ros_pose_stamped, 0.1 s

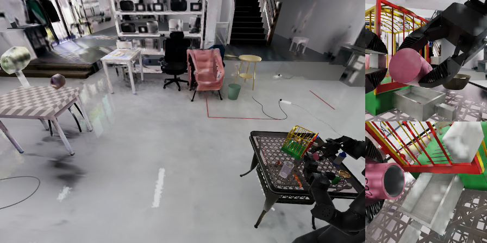R 395 -13 87, 16 76 -63, -68 -37 -63, 50. L 414 40 100, 80 -60 0, 0 0 -100, 22. Camera -163 1197 1055, 77 -23 -59, -29 -96 0
right_pose: {position: {x: 0.3953, y: -0.0131, z: 0.0872}, orientation: {x: -0.824, y: 0.366, z: 0.090, w: 0.423}}
right_gripper: {position: 0.0499}
left_pose: {position: {x: 0.4144, y: 0.0398, z: 0.1003}, orientation: {x: -0.315, y: 0.634, z: -0.632, w: 0.315}}
left_gripper: {position: 0.0219}

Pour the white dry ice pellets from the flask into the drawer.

right_pose: {position: {x: 0.4019, y: -0.0152, z: 0.0900}, orientation: {x: -0.780, y: 0.410, z: 0.136, w: 0.453}}
right_gripper: {position: 0.0079}
left_pose: {position: {x: 0.4144, y: 0.0398, z: 0.1002}, orientation: {x: -0.316, y: 0.634, z: -0.631, w: 0.315}}
left_gripper: {position: 0.0002}
